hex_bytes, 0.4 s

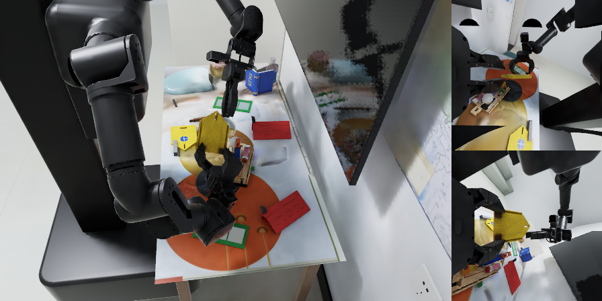R -45 845 847, -19 4 98, 91 39 16, 82. L 8 785 959, -13 65 -75, -40 66 64, 28. Camera 1032, 0 71 70, 100 0 0

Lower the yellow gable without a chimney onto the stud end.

80D81D80D8338578209FF803805801800800800BE9
